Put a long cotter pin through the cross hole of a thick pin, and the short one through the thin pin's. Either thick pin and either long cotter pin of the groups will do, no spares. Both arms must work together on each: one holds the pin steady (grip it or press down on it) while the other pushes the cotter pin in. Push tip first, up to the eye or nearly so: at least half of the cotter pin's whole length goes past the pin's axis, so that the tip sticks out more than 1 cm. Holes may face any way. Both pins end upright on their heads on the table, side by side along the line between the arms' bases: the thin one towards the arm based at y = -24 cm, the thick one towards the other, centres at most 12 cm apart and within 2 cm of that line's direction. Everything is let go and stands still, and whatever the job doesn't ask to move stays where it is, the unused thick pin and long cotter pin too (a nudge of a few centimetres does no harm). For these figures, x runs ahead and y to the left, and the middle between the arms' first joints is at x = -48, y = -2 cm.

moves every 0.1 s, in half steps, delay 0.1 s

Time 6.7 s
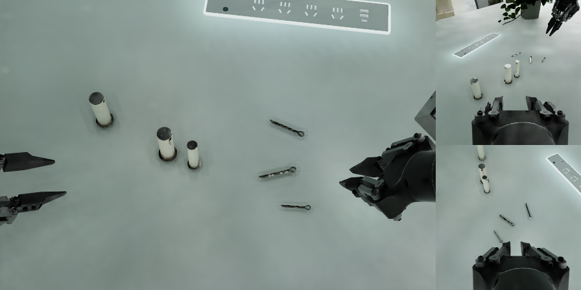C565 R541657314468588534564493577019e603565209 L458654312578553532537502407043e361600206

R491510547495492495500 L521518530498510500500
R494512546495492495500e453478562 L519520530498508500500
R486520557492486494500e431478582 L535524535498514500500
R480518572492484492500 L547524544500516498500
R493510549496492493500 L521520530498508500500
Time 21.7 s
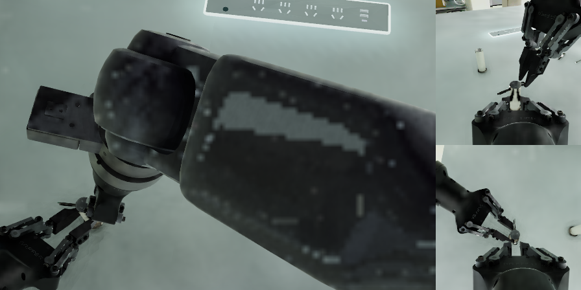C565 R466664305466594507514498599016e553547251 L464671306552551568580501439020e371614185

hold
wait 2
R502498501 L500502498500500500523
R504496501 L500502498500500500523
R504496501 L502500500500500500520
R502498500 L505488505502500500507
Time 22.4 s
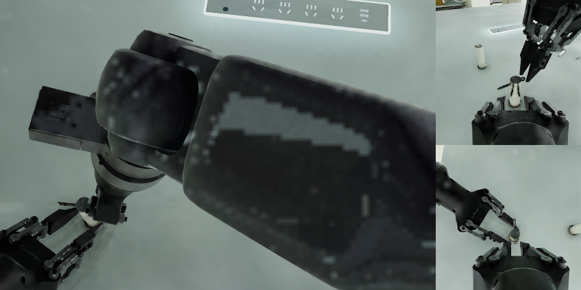C565 R466664305466594507515498599017e553547251 L463673305551553568580501440038e371614184

L505488505
L505492503
L502494501
L502496501
hold
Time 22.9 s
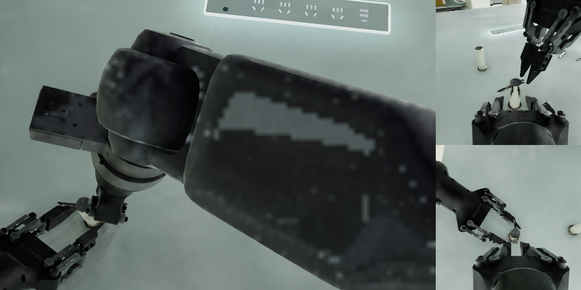C565 R466663305466594507515498599017e554547251 L463671306551552568580501439042e371613184

hold
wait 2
R512482499 L488486484
R526466498 L476474467
R550474505 L485472462500498500494
R564492503 L504474464500498500494
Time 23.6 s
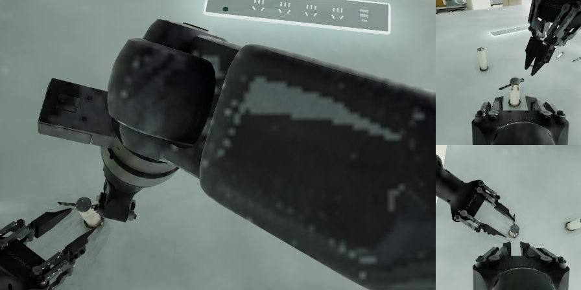C565 R471659305466594507515498599017e558544249 L460668301550552569580501440041e369612181

R571504504500498500500 L513476466
R571506504 L531484474500496498500
R572508508500498500500 L547492483500492500500
R574510507 L565494479500492498500e534526506
R574510509500498498500 L563492496500492498500e534524521
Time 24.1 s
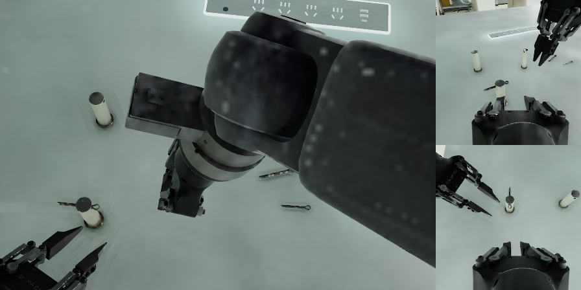C565 R488660305465594506513499599017e567542246 L467665296547552571583501444036e372614177

R576508509 L561492508500494500500
R575508511 L558494513500494500500
R576508511502498500500e538512479 L548500522500492500500
R576508509e536516479 L543500533500492500500
R572510508 L540500540500492500500e544518547
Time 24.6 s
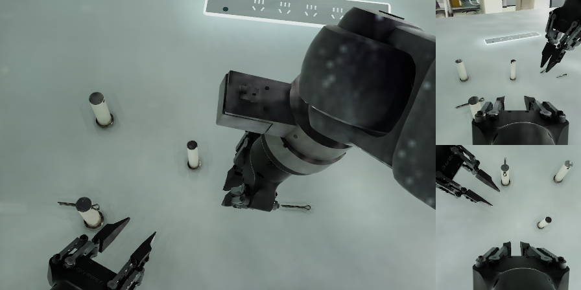C565 R507662307466594505511498599017e575542242 L482662299542551575587501450036e385621183

R570510508500498500500 L531502546498492500500e535510555
R574512507 L526504551498492500500
R576512509 L520504553500492500500
R548510505e518516488 L513508528
R538518504e512524491 L507516523e497492540
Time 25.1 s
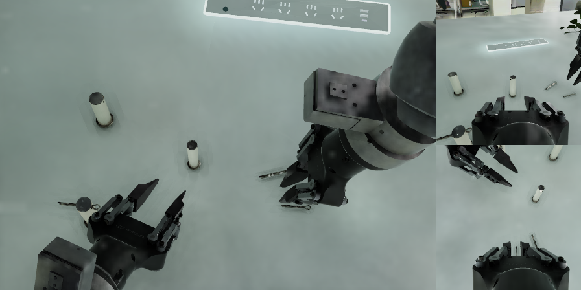C565 R526664309467594505510498599017e581544238 L489661312537551577590500456036e395625194

R529524501499498502500 L508518525e492488547
R540526503 L504516528
R534522504 L504518518
R517522502 L507516513
R506524499 L507514511e493490532
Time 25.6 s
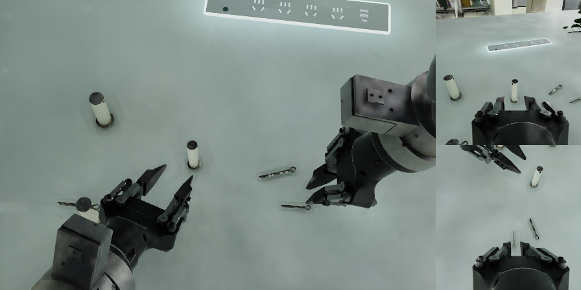C565 R532668310465594505509499600017e582548237 L491663317537551577590500457036e396623201

R500524498 L505514511e488486536
R500520500 L498514511
R500518500 L498514509
R500516500 L499512506
R500516500 L503510505e495490524
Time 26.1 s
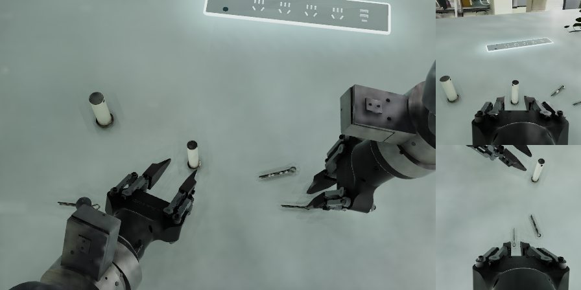C565 R532673310465594504509499600017e581550237 L492665320537551577590501457036e395622206

R500516500 L505510505e494488526
R500512500 L497510507
R500508498 L497508503
R498504500 L496506499
L498506499
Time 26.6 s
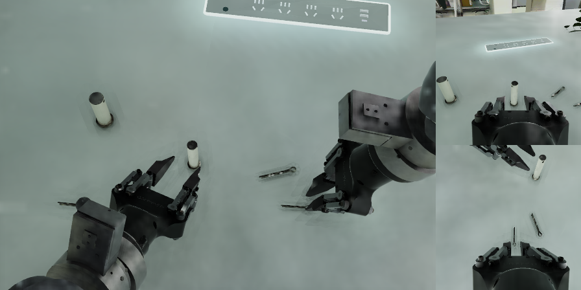C565 R532675310466594504509499600017e581552237 L493666321537551577590500456036e394621209

L498506499
L498506499
L496504499
L496502501
L498502500
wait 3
R502502500 L503502503500496500500
R502504500 L506506507500492500500
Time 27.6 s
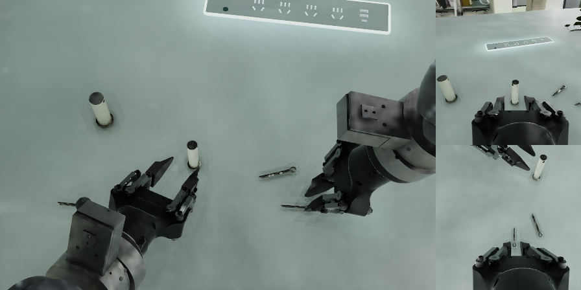C565 R532675310466594504509499600017e580552238 L493667321537552577590501457036e395621209

R501504498 L510506506500492500500
R500504498 L506506507500492500500
R500506498 L504506509500492500500e511496520
R501506498 L504504509500494500500e505492523
R502504500 L502504510
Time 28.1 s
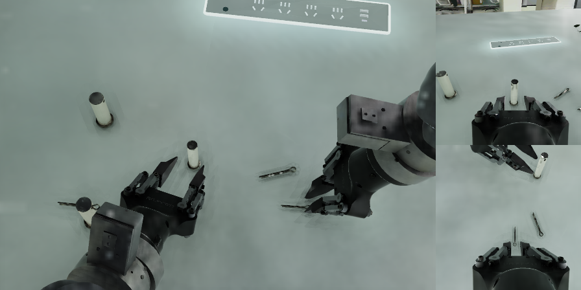C565 R532676309466594504509499600017e580553238 L494668322531552580593500463036e399622210

R502504500 L502506510500498502500
R500504500 L506506509
R500506500 L508504508
R502506500 L504506509e499490523
R502504500 L506504509e498490525
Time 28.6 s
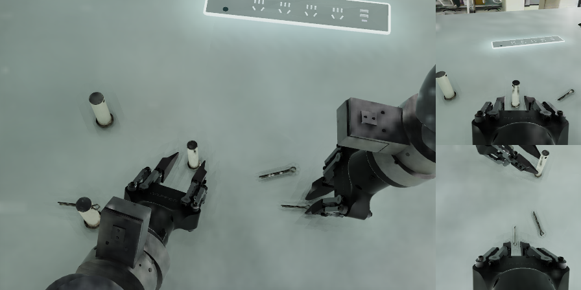C565 R532678309466594504509499600017e580553238 L495670324530552580594501465036e400621213

R502504500 L503502512
L502506510
R500504500 L504504509
R500504498 L505502505
R500504498 L505498503
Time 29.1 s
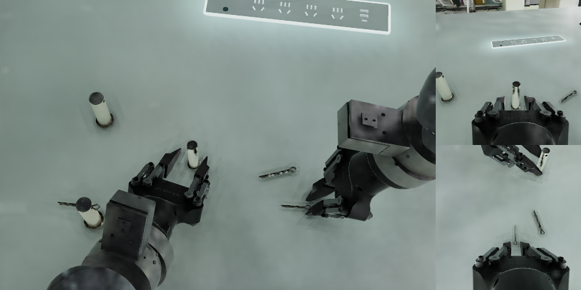C565 R533678309466594504509499600017e580554238 L495671327529552580594502465036e401620216

R499504496 L506498499e497494513
R501504496 L506498499e497494513
R501504496
R499504496
R499504496
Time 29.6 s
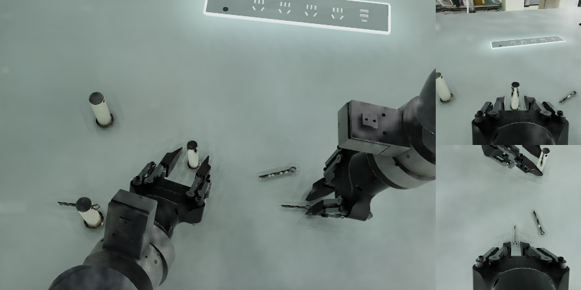C565 R533678309465594505509498600017e580554238 L496671327529552580594502465036e400619217

R501504496
R501504496
R499504496
R499504496
R501504496
R501504496
R499504496
R501506496500500500483 L499500502500498500464
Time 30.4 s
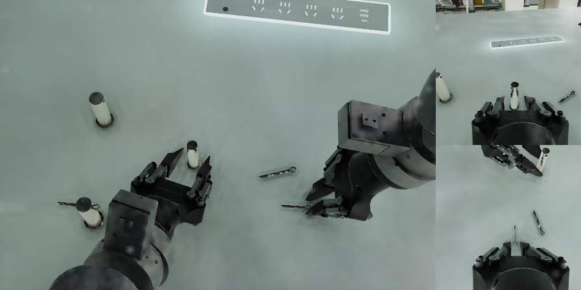C565 R533678309465594505509498600017e580554238 L496671327530552580593501465036e400619217

R501506496500500500483 L499500502500498500464
R501504496500500500490 L500500500500500500475
R501504496 L500500500500500500487
R501504496 L500500500500500500487
R501504496 L500500500500500500487
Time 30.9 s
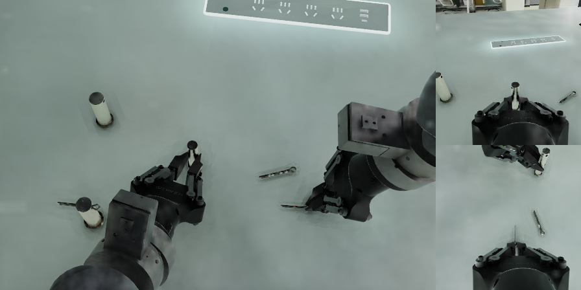C565 R533679309465594505509498600005e580553237 L496671327529552580594501465013e399619217

R501504496
R501504496
R501504496
R501504496
R501504496
R501504496
R497476495 L498484492
R492448494 L494468485500502500490
R466442496500494500496 L489472461500506498490
R440458491500492500496 L482486441500510498490
R442476487500492500496 L487500444500508500490
R440478489500492502495e497500503 L491496445500510500490
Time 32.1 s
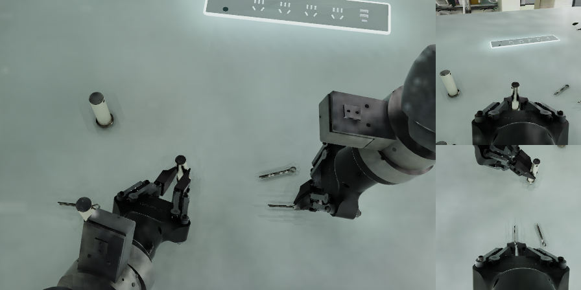C565 R526671307466594503506499600005e581548237 L492668319532552579592501461013e392618213

R438478490500492502496e495502503 L487494435501512498490
R440482487500492502496 L485498446500508500490
R445484486500492500496 L496504456500506500490
R447480492500494500495 L499504467501506498490
R447480494502494501496 L491514469
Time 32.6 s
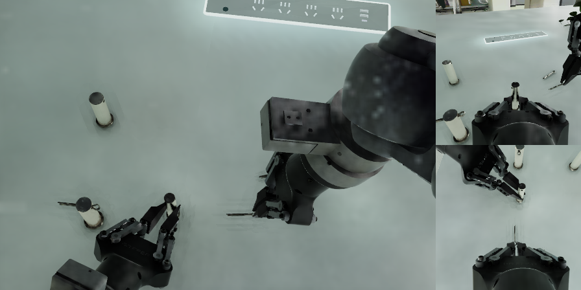C565 R513667303466594501499499600005e579548239 L489668307538552577589501455013e383616207

R462484496 L495508481
R473490498 L502504489
R471492501 L501506498
R471492501500498500495 L500508498
R477492499 L500508498
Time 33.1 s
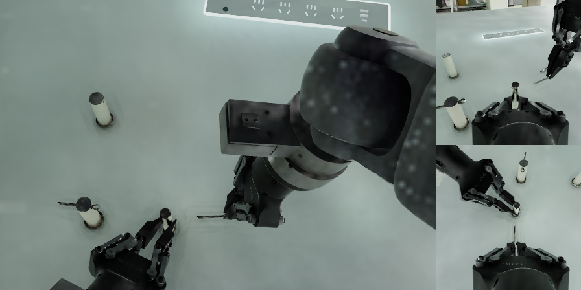C565 R504665302466594500496498600005e576547241 L488671304539552576589501454013e381616205

R482492502e498510500 L501506498
R490494502e501510498 L501506498
R488496501 L501504498
R490498500 L503502497
R486496501 L503502497
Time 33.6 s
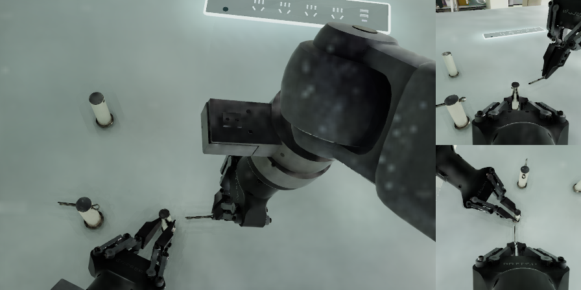C565 R501665302466594500496498600005e575548241 L488671304539552576589501454013e381616205

R484496502 L503502497
R490496500
R494496501
R496498501
R498498500
